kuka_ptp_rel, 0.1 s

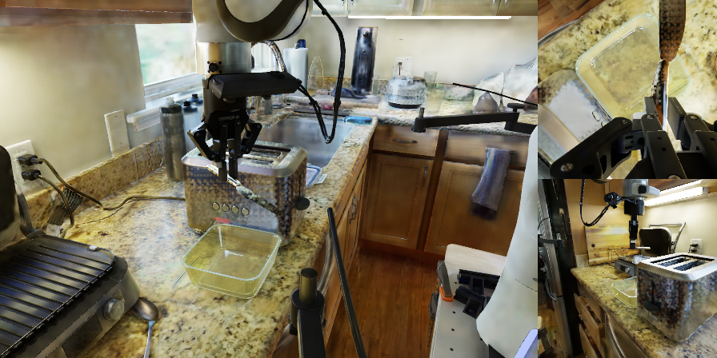R joints 5 -3 7 -122 4 118 39, 514 126 228, -3 6 -100, 48 88 4, 18. Camera 180 620 482, 42 -81 -41, -89 -46 0

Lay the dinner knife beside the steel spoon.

PTP_REL {A1 0.55, A2 0.55, A3 0.79, A4 -0.53, A5 -0.04, A6 1.21, A7 2.46}
GRIP(0.2)
